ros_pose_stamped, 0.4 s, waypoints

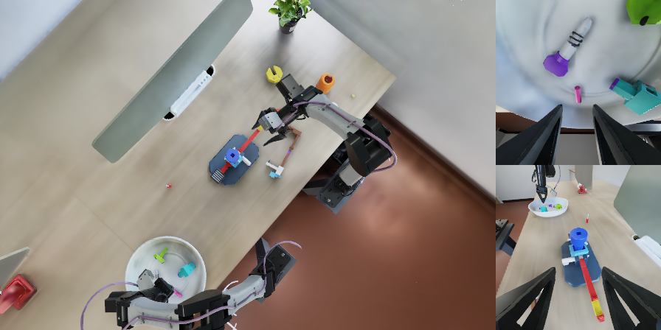R 343 -132 163, 23 87 -43, 97 -25 1, 63. L 230 504 66, -26 -1 -96, 3 -100 0, 40. Camera 240 50 1176, 7 -7 -100, -75 -66 0
right_pose: {position: {x: 0.3425, y: -0.1316, z: 0.1629}, orientation: {x: -0.667, y: -0.519, z: -0.424, w: 0.325}}
right_gripper: {position: 0.0634}
left_pose: {position: {x: 0.2300, y: 0.5042, z: 0.0657}, orientation: {x: 0.991, y: 0.012, z: -0.132, w: 0.003}}
left_gripper: {position: 0.0399}

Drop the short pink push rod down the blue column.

right_pose: {position: {x: 0.3422, y: -0.1313, z: 0.1637}, orientation: {x: -0.666, y: -0.517, z: -0.425, w: 0.328}}
right_gripper: {position: 0.0631}
left_pose: {position: {x: 0.2268, y: 0.5048, z: 0.0510}, orientation: {x: 0.991, y: 0.032, z: -0.132, w: 0.010}}
left_gripper: {position: 0.0396}
